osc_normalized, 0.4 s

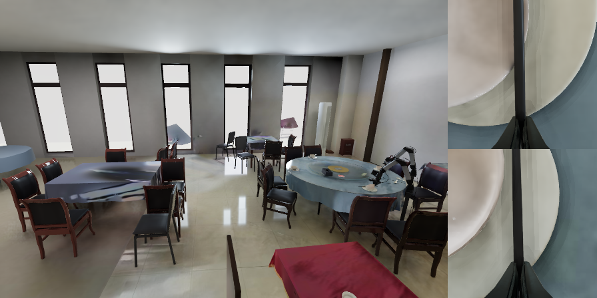R 350 -479 -32, 34 -26 -90, -60 -80 0, 6. L 372 489 -32, 19 21 -96, 70 -72 -2, 6. Camera 17 3953 1235, 67 -69 -25, -72 -70 0

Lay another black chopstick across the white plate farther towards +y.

[0.000, 0.000, -0.002, 0.000, 0.000, 0.000, 1.00, -0.002, 0.004, 0.001, 0.000, 0.000, 0.000, 1.00]
